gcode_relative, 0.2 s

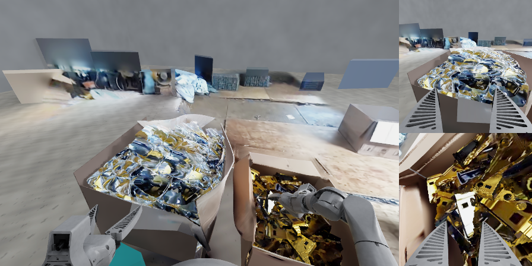R 559 -367 356, 58 9 -81, -55 -69 -47, 73. L 341 266 630, 94 1 -35, 1 -100 -1, 119. Base. Camera 36 27 1073, 86 -1 -50, 0 -100 1

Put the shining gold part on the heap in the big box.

T1 G91 G1 X3.3 Y-4.1 Z-5.7 A-0.1 B0.2 C-0.1 S72.9
